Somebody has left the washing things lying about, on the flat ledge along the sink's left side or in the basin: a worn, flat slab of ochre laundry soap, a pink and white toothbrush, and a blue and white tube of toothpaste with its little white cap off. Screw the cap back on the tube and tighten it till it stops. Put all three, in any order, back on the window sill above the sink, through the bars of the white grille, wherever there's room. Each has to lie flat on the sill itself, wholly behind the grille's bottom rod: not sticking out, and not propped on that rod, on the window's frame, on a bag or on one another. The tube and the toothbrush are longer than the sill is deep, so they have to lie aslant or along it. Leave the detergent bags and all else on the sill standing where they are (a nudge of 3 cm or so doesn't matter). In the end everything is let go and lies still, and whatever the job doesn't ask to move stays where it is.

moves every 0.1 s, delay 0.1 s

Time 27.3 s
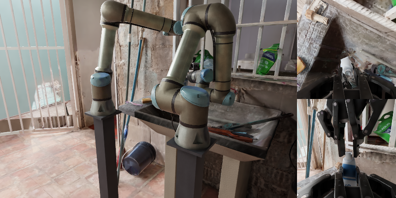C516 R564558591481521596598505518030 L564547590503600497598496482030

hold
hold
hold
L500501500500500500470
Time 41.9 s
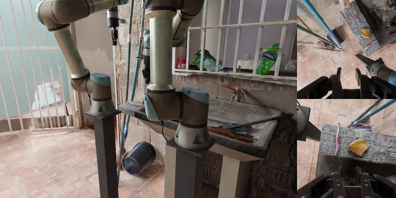C516 R498564571498599510551492585038 L439503621503600497533496406036

R454545504493501499500
R466543503494502499500
R482533501496501499500
R489524501
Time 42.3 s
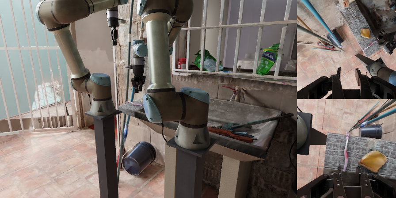C516 R482579572499600502553499585038 L439503621503600497533496406036

R496511500
R497505499
hold
hold
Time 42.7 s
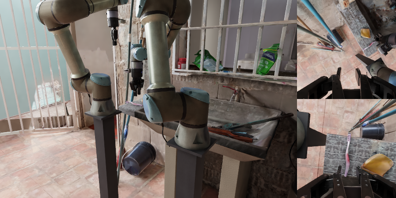C516 R480584573500600500553500585038 L439503621503600497533496406036

hold
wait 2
R500508501
R500516501500501500500
R500529502
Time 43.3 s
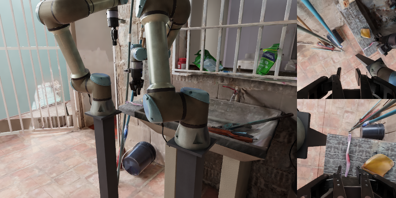C516 R480585572500600501553500585038 L439503621503600497533496406036

R500536501500502500500
R500534501
R500528500
R500519500
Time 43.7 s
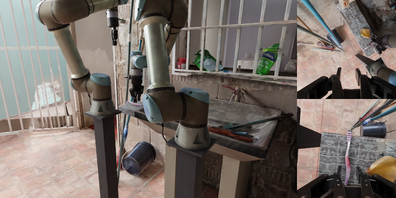C516 R480596573500600501554499584038 L439503621503600497533496406036

R500517500
R500509500
R500505500
R500501500499500500462
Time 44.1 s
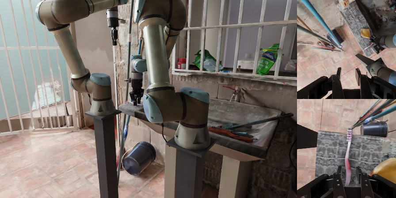C516 R480600573500600501554499584038 L439503621503600497533496406036

R500501500499500500462
R500501500499500500464
R500501500500500500482
R500501500500500500483
